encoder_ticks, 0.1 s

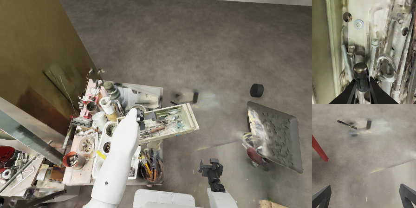R joints 18 -4 2 61 -2 12 -1, 368 -247 21, 81 -2 -59, 0 -100 4, 89. L joints -5 6 -8 -97 -85 31 78, 484 202 263, 23 7 -97, -90 -37 -24, 17. Torso joints -37. Base. Head 6 59. Camera 155 64 1059, 51 5 -86, 10 -100 -1
2255,2007,2070,2739,2021,2180,2033,89,1996,2115,1955,943,1079,2402,2930,17,-37,0,0,2048,2112,2717

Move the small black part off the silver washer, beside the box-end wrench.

2255,2007,2070,2739,2021,2180,2033,89,1995,2115,1955,947,1080,2401,2927,3,-37,0,0,2048,2112,2717
